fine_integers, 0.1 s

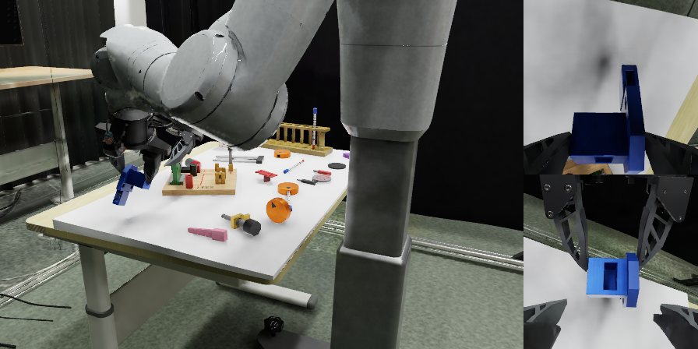R 459 16 118, 0 83 -56, 95 18 26, 69. L 452 84 101, 30 -29 -91, 95 20 25, 48. Camera -139 736 389, 41 -85 -32, -90 -43 0
45940,1584,11797,-13853,-19253,-10215,6915,45197,8412,10147,17563,20587,-383,4801

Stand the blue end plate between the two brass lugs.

45985,1877,11535,-13857,-19237,-10213,6008,45192,8416,10150,17564,20590,-399,482
